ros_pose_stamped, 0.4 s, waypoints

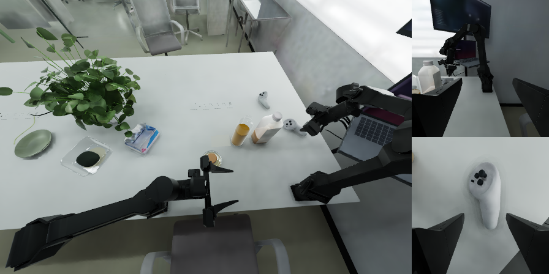R 306 -431 72, 17 12 -98, 58 -81 0, 63. L 32 34 216, 0 -100 9, -100 0 0, 78. Camera -1 114 603, 46 -3 -88, -7 -100 0
right_pose: {position: {x: 0.3056, y: -0.4307, z: 0.0720}, orientation: {x: -0.947, y: -0.304, z: -0.098, w: 0.031}}
right_gripper: {position: 0.0630}
left_pose: {position: {x: 0.0324, y: 0.0339, z: 0.2165}, orientation: {x: 0.476, y: -0.475, z: 0.524, w: 0.522}}
left_gripper: {position: 0.0778}

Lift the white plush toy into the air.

right_pose: {position: {x: 0.3242, y: -0.4322, z: 0.0523}, orientation: {x: -0.927, y: -0.360, z: -0.094, w: 0.037}}
right_gripper: {position: 0.0628}
left_pose: {position: {x: 0.0321, y: 0.0340, z: 0.2165}, orientation: {x: 0.476, y: -0.475, z: 0.524, w: 0.522}}
left_gripper: {position: 0.0777}
